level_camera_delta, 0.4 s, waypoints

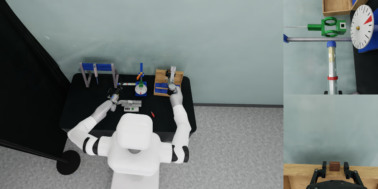R 276 1153 903, 10 26 96, 99 0 -10, 40. L -157 1181 772, 35 10 93, -1 99 -10, 24. Camera 1333, 1 87 49, 100 -1 0

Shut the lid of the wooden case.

R501504513500500500493 L500500500500500500481
